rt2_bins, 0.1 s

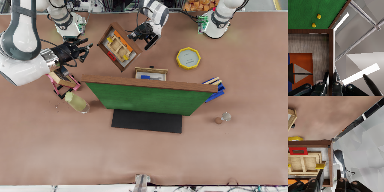R 369 -242 380, -71 58 -39, -70 -64 31, 26. L 324 -52 357, 71 -44 55, -21 61 76, 8. Camera 870 30 1042, -34 -1 -94, 0 100 -2

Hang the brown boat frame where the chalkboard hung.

0 134 109 130 125 115 138 178 139 124 131 139 137 137 255
